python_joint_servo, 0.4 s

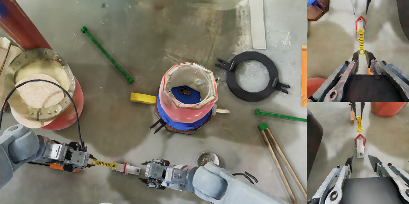R joints -52 58 -46 86 3 -13 -20, 170 85 44, 0 67 -74, 100 0 0, 45. L joints 84 -33 -3 -90 8 -9 44, 170 249 64, -1 -54 -84, -100 1 0, 19. Camera 133 39 1247, 23 4 -97, 18 -98 0
right.servo_j([-0.904, 1.020, -0.807, 1.504, 0.053, -0.229, -0.354])
right.gripper.move(0.045)
left.servo_j([1.459, -0.580, -0.046, -1.570, 0.145, -0.156, 0.767])
left.gripper.move(0.019)

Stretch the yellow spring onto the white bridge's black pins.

right.servo_j([-0.904, 1.065, -0.814, 1.432, 0.045, -0.201, -0.347])
left.servo_j([1.452, -0.598, -0.036, -1.567, 0.160, -0.148, 0.765])
left.gripper.move(0.000)
